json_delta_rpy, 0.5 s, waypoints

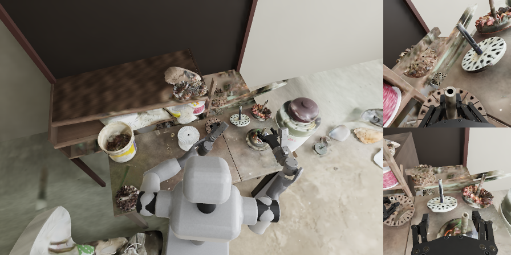R 466 -329 250, 92 27 -27, 28 -96 -2, 72. L 582 -88 110, 87 -37 -32, -48 -80 -37, 15. Camera -192 46 1324, 52 3 -85, 7 -100 1

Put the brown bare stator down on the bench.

{"left": {"position": {"x": 1.0, "y": 1.3, "z": -6.6}, "rotation": {"roll": -0.1, "pitch": -0.2, "yaw": 0.0}, "grip": 0.00}}
